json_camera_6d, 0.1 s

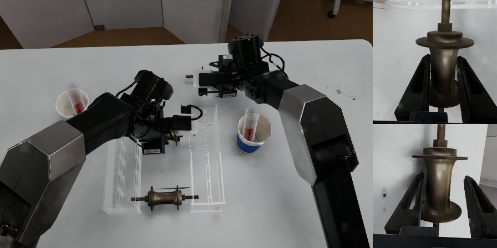R 72 -135 867, -44 -22 87, -1 -97 -25, 43. L -51 26 766, 31 18 93, 4 98 -21, 29. Camera 755, 0 -44 -90
{"right": {"position": [0.072, -0.135, 0.867], "rotation": [-0.899, 0.122, -0.421, -0.015, -0.968, -0.249], "gripper": 0.043}, "left": {"position": [-0.051, 0.026, 0.766], "rotation": [0.949, -0.104, -0.297, 0.042, 0.978, -0.206], "gripper": 0.029}}

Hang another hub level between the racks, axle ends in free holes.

{"right": {"position": [0.070, -0.134, 0.867], "rotation": [-0.900, 0.118, -0.419, -0.013, -0.969, -0.246], "gripper": 0.044}, "left": {"position": [-0.051, 0.028, 0.767], "rotation": [0.952, -0.105, -0.289, 0.044, 0.976, -0.213], "gripper": 0.000}}
